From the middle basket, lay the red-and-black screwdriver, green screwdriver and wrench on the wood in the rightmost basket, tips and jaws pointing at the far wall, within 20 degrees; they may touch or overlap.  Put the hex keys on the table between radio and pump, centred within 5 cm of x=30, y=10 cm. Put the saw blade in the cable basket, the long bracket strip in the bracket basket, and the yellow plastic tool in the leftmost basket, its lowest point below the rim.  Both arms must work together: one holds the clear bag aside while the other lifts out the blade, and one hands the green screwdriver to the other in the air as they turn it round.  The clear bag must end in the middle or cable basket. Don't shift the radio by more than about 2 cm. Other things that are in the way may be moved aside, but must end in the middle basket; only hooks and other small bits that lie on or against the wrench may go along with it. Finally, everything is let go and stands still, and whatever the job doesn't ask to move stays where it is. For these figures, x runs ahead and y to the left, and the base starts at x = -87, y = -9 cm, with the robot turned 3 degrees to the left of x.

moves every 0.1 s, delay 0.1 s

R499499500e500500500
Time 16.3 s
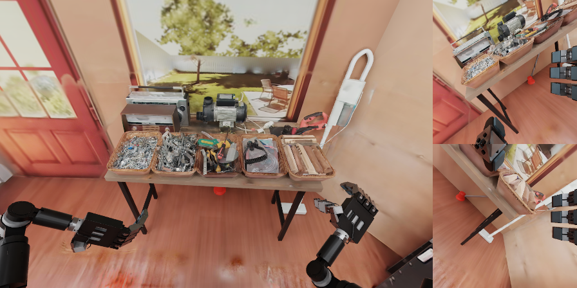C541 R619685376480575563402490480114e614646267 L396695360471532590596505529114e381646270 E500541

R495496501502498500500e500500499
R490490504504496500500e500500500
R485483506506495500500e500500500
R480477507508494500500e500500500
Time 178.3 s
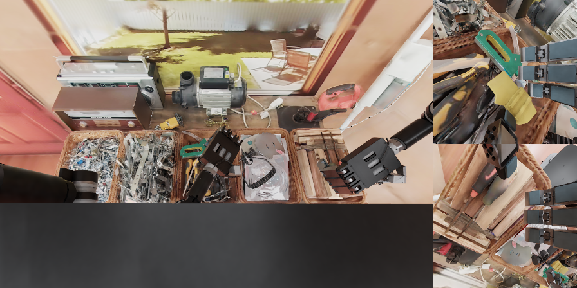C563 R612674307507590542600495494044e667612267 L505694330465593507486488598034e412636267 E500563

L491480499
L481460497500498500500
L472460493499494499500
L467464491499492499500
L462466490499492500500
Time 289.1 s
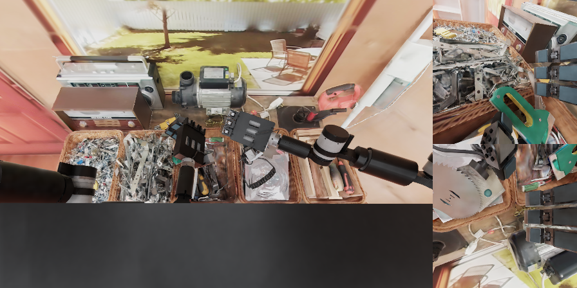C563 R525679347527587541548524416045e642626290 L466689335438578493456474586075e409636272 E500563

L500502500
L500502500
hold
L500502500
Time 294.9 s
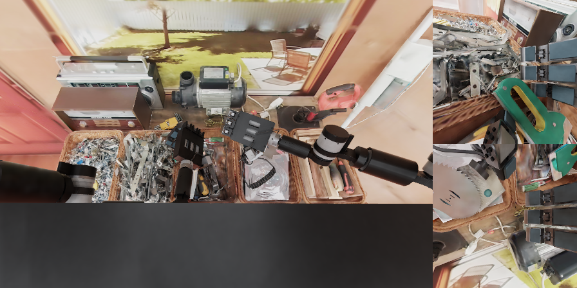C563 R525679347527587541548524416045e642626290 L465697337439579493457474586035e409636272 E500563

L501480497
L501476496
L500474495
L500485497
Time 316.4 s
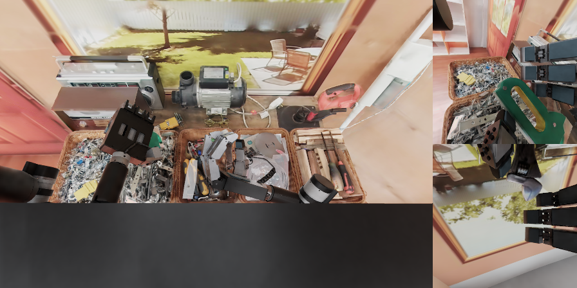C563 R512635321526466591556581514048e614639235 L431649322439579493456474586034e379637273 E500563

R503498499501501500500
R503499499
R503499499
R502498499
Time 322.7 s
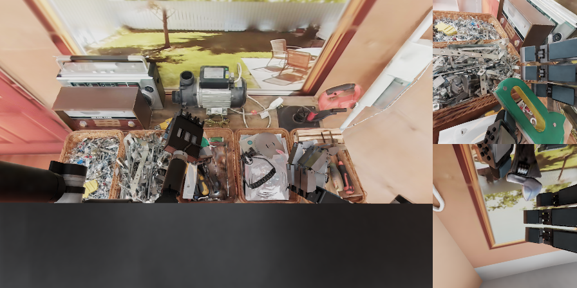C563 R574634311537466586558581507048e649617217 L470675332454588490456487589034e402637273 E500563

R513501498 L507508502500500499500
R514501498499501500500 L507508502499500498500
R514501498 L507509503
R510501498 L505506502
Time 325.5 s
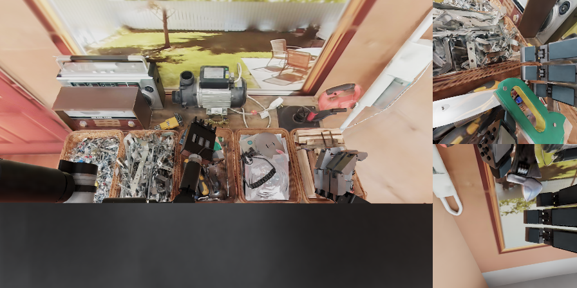C563 R596642310540471587558581500048e655611217 L482691335460591488456492589034e411635273 E500563

R502502500 L502501501
R502502500 L502501501
R501501500499500500500 L501501500
R501501500 L501501500
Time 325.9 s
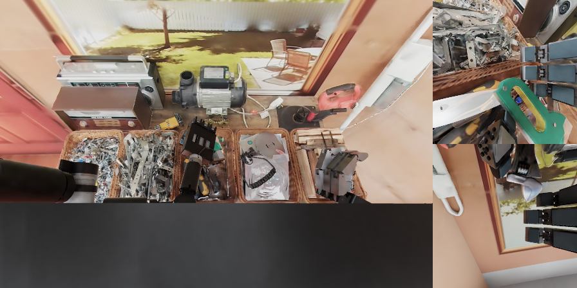C563 R597642310540472587558581499048e655611217 L482691335459591488456492589034e411635273 E500563

R502502501 L501502501
R502502500 L502502501
R501501500
hold
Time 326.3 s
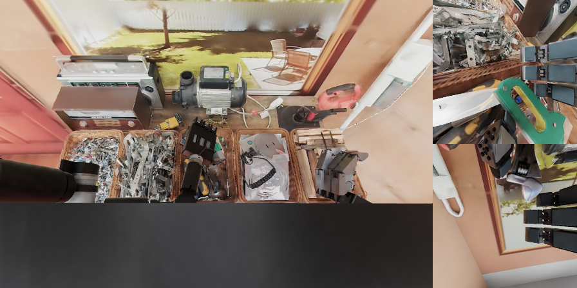C563 R598643310540473587558581498048e655611218 L482692335459591488456492589034e412635273 E500563

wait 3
R500501500
R500502500499501500500
R501503500
R501503500
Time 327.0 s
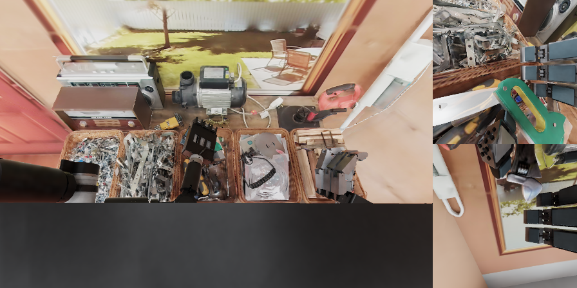C563 R598643310541473587558581498048e655611218 L483692336459591488456492589034e412635273 E500563

R500502501
R500502501
R500502500
R500503500
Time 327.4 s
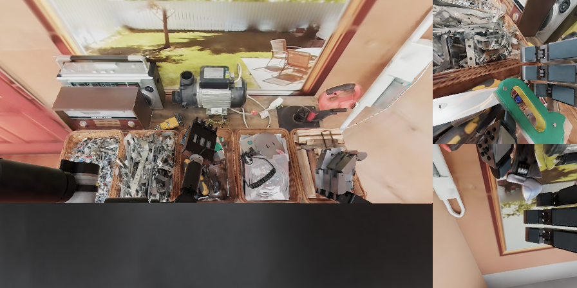C563 R598644310541473587559581498048e655612218 L483692336459591488456492589034e412635273 E500563

R501503500499500500500
R501502500
R500502501
R500502501
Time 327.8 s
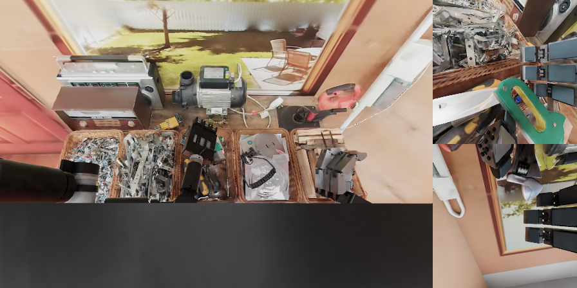C563 R598645310541473587558581498048e654612218 L483692336459591488456492589034e412635273 E500563

R500502500
R500503500
R501503500499500500500
R500500500500500500500
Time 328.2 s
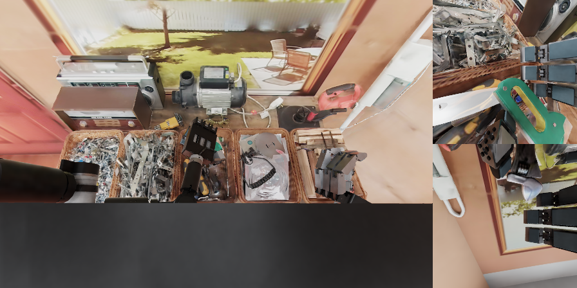C563 R598645311541472587558581498048e654613218 L483692336459591488456492589034e412635273 E500563

R500500500
hold
hold
hold
hold
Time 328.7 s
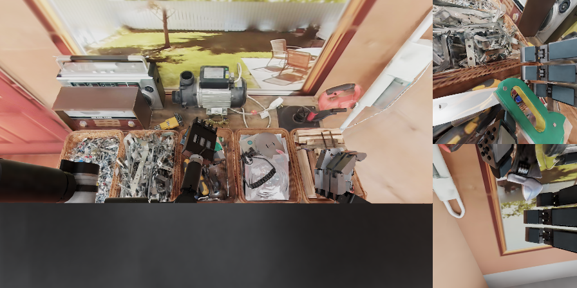C563 R598645310541473587558581498048e654613218 L483692336459591488456492589034e412635273 E500563

hold
R500501506496500500500 L500501500
R500502512493500500500 L500502500
R501501513493500500500 L501502500
R501501514493500500500 L501502500
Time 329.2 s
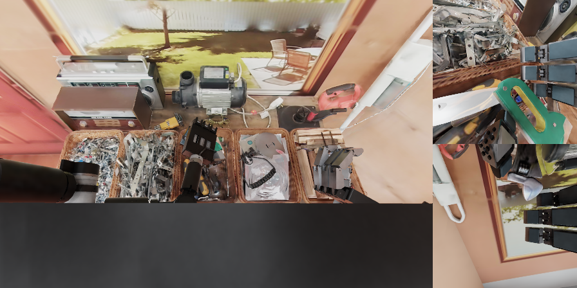C563 R598647314541480589558581492048e655612219 L483693336459591488456492589034e412635273 E500563

R500501510495500500500 L500502500
R500502509495500500500 L500502500
R500503512493500500500 L500502500
R501503513493500500500 L501502500
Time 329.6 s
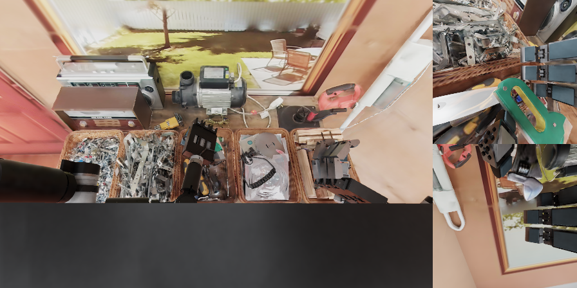C563 R598648318541488590558580484048e658610220 L483694336459591488456492589034e413635273 E500563

R501503513493500499500 L501502500
R500503510495500499500 L500502500
R501504510495500500500 L500502500
R500505512493500500500 L500502500
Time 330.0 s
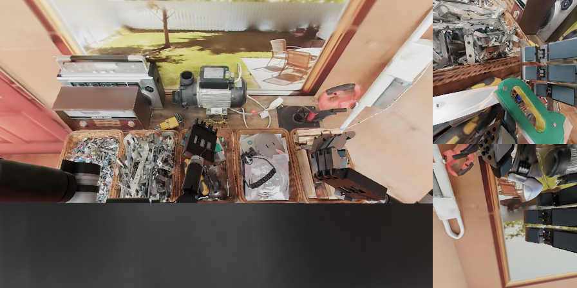C563 R598649323541497591558578476048e661608222 L483694336459591488456492589034e413635273 E500563

R500504513493500500500 L500502500
R501505512493500500500 L501502500
R501504509495500500500 L501502500
R500505509495500500500 L500502500
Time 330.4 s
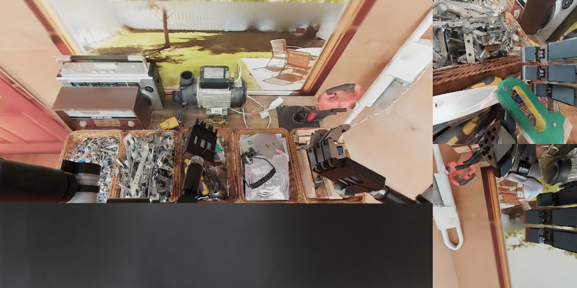C563 R599652328541507591558575468048e664607225 L483695336459591488456492589034e413635273 E500563

R500506511493500500500 L500502500
R500506512493500500500 L501502500
R500507512493500499500 L501503500
R500505509495500499500
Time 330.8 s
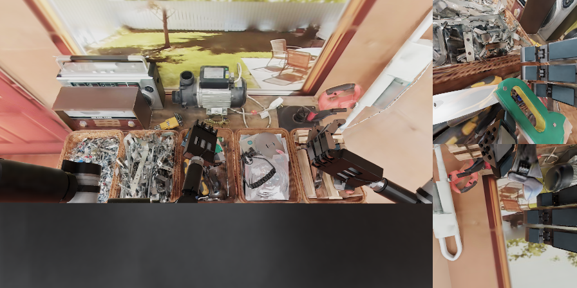C563 R599655333541517590558571460048e666606228 L483696336459591488456492589034e414635273 E500563

R500505509495500500500 L500501500
R500507511493500500500 L500502500500500499500
R500508512493500500500 L500503500
R501508511493500500500 L500502500
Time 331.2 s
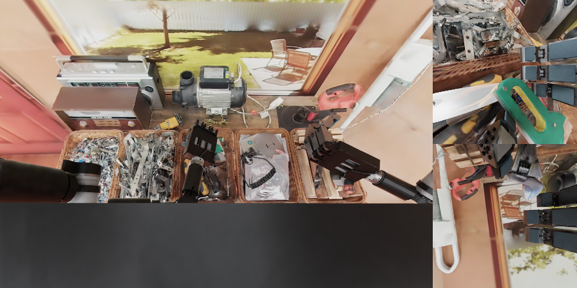C563 R599658337541525588558567454048e668606232 L484697336460591488456492589034e414635273 E500563

R501506508495500500500 L501501500
R500506508495500500500 L500502500
R499509509493500500500 L500503500
R500509510493500499500 L500503500
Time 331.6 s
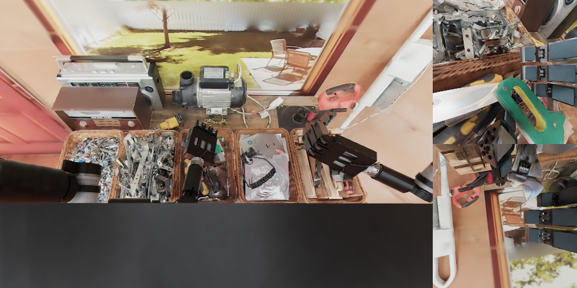C563 R599661340541534585558562447048e669606236 L483698336460591488456492589034e414635273 E500563

R500508510494500499500 L501502500
R500507508495500500500
R500507507495500500500 L500502500
R500510508494500500500 L500502500
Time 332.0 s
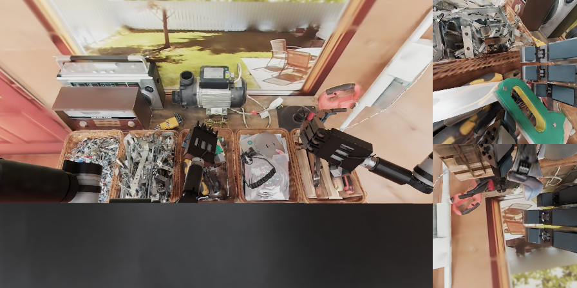C563 R599665344541542581558557441048e671606241 L484699336460591488456492589034e414634273 E500563

R500511509493500500500 L500502500
R500510509493500500500 L500503500
R501507507495500499500
R501507507495500499500 L501501500
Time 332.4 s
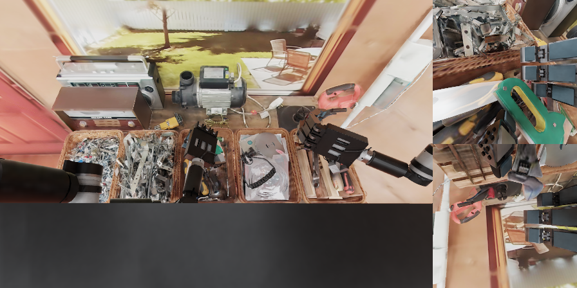C563 R598669347541550576557551436048e672606246 L484700336460591488456492589034e415634273 E500563

R500510507494500500500 L501502500
R500511508493500500500 L500503500
R500511508493500500500 L500502500
R500508506495500500500 L500501500
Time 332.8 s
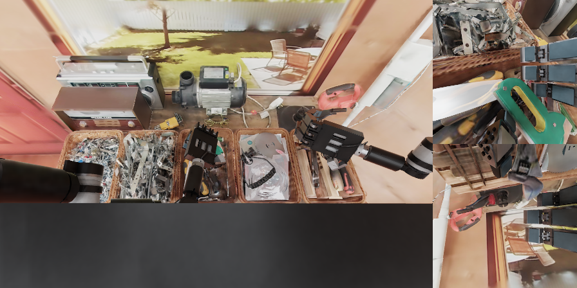C563 R598674350541558571558544431048e672607250 L484701336460591488456492589034e415634273 E500563

R500508505495500500500 L501502500
R500509505495499500500 L501502500
R500508505495499499500 L500502500
R500508505495500499500
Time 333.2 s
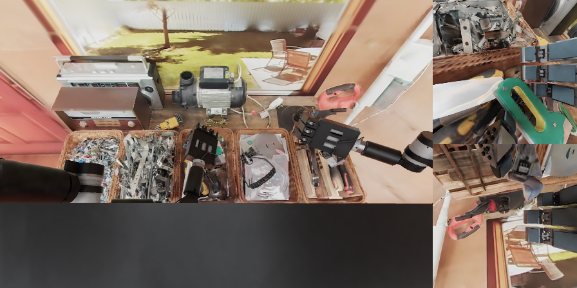C563 R598678352540564565558538428048e671608254 L484702336460591488456492589034e416634272 E500563

R500507504496500500500 L500501500
R500506504497500500500 L500501500
R500505503497500500500
R500505502497500500500 L500501500
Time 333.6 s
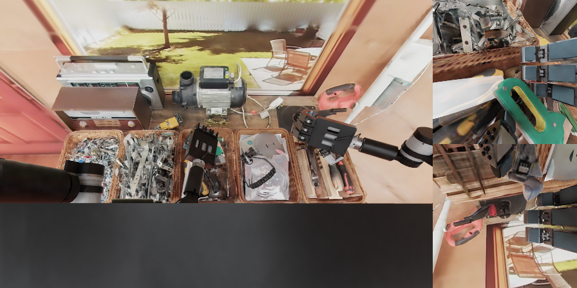C563 R598681353540568561558533425048e671609257 L484702336460591488456492589034e416634272 E500563

R500505502
R500504502498500500500 L500501500
R500504502497500500500
R500504502 L500501500
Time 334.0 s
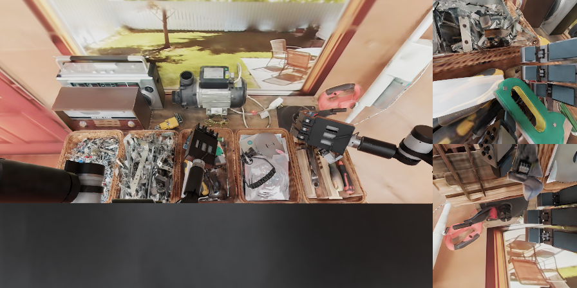C563 R598683354541570559558530424048e670610259 L484702336460591488456492589034e416634272 E500563

R500503502498500500500
R499503501
R499503501499500500500 L500501500
R500503501498500500500
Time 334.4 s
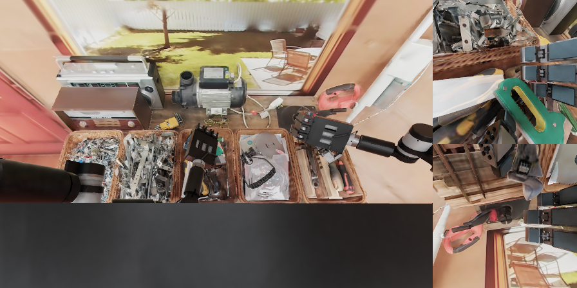C563 R598685354541572557558528423048e670610260 L484703336460591488456492589034e416634272 E500563

R500502501
R500502501499500500500
R500502501
R500502501499500500500 L500500500
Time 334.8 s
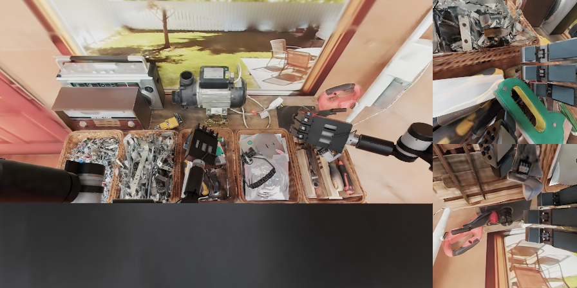C563 R598686354541573555558526422048e669611261 L484703336460591488456492589034e417634272 E500563

R499502500498500500500 L501501500
R499502501
R500502501
R500502501499499500500
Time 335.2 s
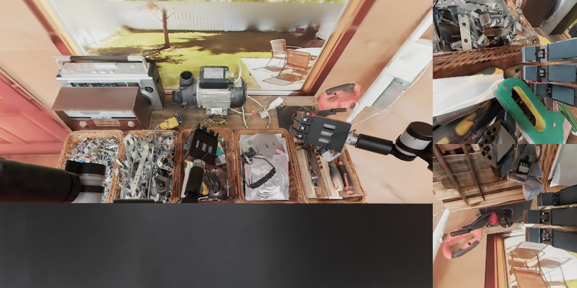C563 R598687355541574554558525422048e669611262 L484703336460591488456492589034e417634272 E500563

R500502501
R500501501499500500500
R500501501
hold
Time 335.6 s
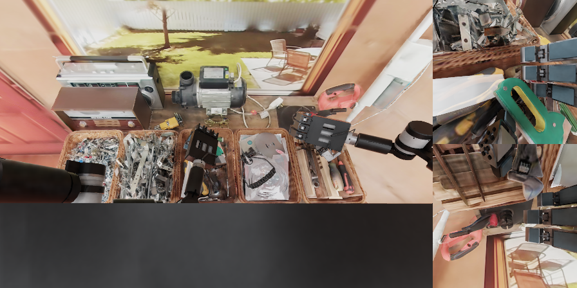C563 R598688355540575553558524422048e669612262 L484703336460591488456492589034e417634272 E500563

hold
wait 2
R500501500499500500500
R500502500
R500502500499500500500
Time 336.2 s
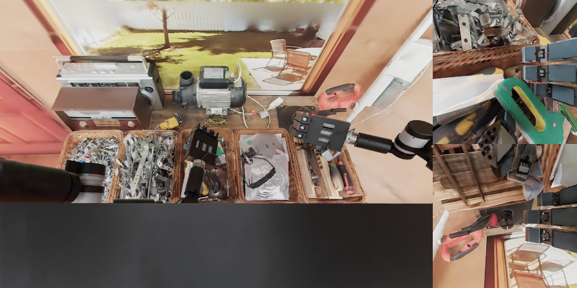C563 R598688355541575552558523422048e668612263 L484703336460591488456492589034e417634272 E500563

R501502500
R500502500499500500500
R500502501
R500500500
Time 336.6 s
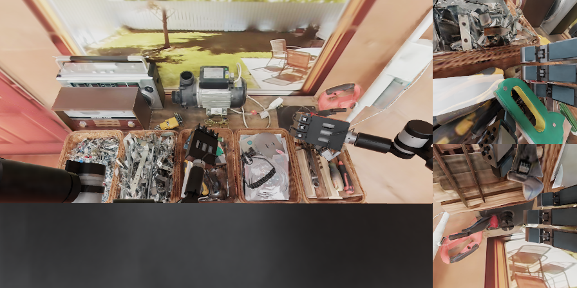C563 R599689355540576551558522421048e668612263 L484703336460591488456492589034e417634272 E500563

R500500500
hold
hold
R500502500499500500500 L500502500
R500503501498500500500 L500503500
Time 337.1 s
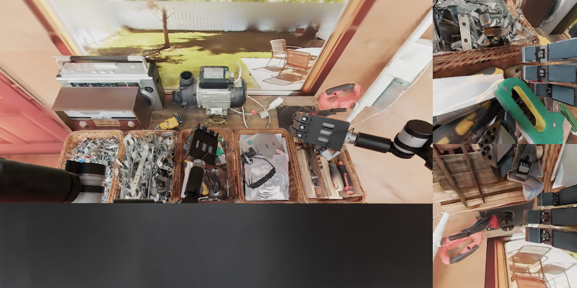C563 R598689355540576551558522421048e668612263 L484703336460591488456492589034e417634272 E500563

R500503501497500500500
R500503501 L499501500
R501502500499500500518 L500501499500500500523
R501500499499500500518 L500501499500500500523
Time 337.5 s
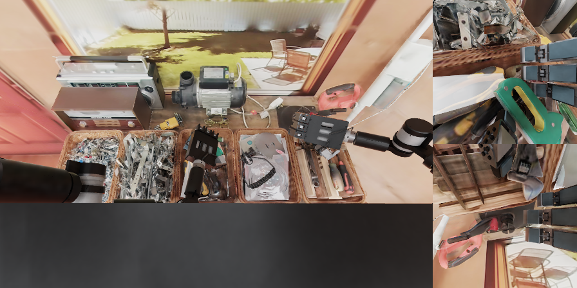C563 R599690355540578548558519420054e667613265 L484704336461591488456492589042e417634272 E500563

R502500499500500500520 L500500498500500500525
R502500498500500500514 L501499497500500500518
R501492498500500500506 L502491498500500500505
R501484499 L502482499
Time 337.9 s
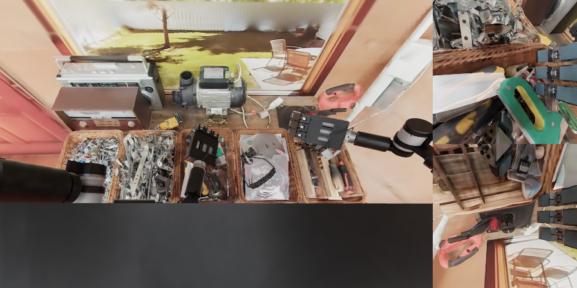C563 R599690355540578548558519421081e668612264 L485703335461591489456492589075e417634272 E500563

R504469499 L500466499
R506456498 L497454498
R515451498 L487451494
R523451497 L477452491
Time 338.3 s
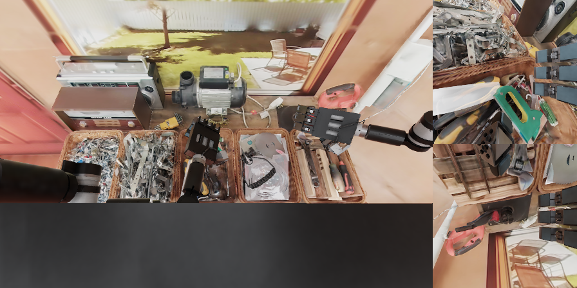C563 R601675354540578548558519421082e675601264 L485686334460591489457492590075e412635273 E500563

R526453495 L471454489
R528454494 L466458488
R528456495 L466458488
R527458495 L466458488
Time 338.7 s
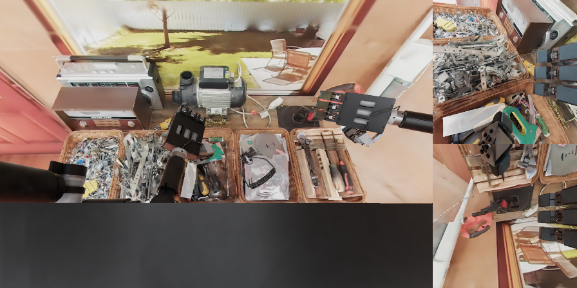C563 R612655353541577549558520421082e684577264 L471667330461591489456492589075e401637273 E500563

R515477497 L480478493
R505494499 L496495498
hold
hold
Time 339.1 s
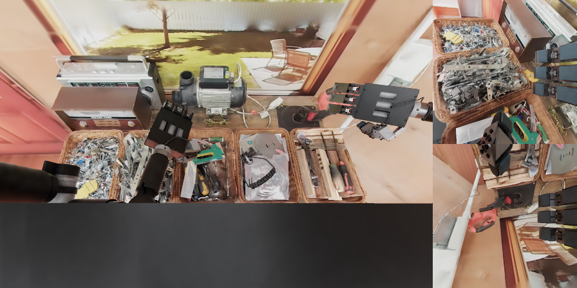C563 R618647351541578548557519420082e686562266 L464658327461591489456492589075e396637273 E500563

hold
hold
hold
hold
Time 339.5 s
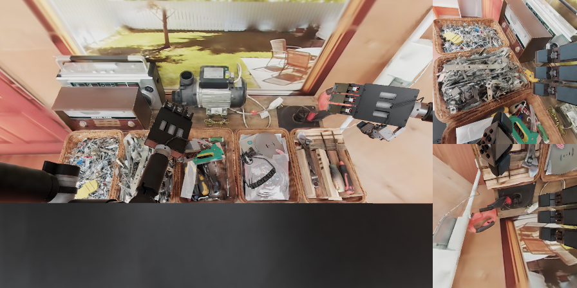C563 R618647351541578548557519420082e686562266 L464658327461591489456492589075e396637273 E500563

hold
hold
hold
hold
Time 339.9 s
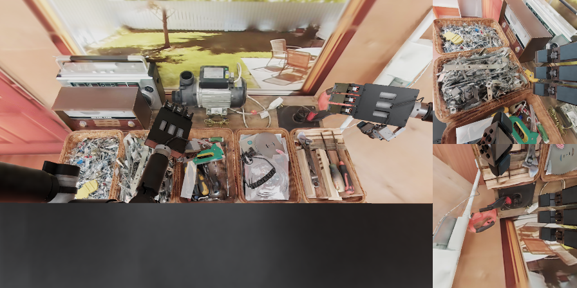C563 R618647351541578548557519420082e686562266 L464658327461591489456492589075e396637273 E500563

hold
hold
hold
hold
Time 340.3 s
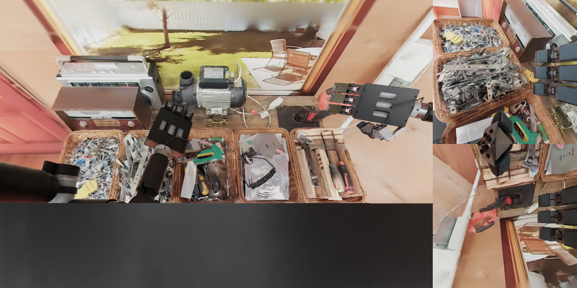C563 R618647351541578548557519420082e686562266 L464658327461591489456492589075e396637273 E500563

done
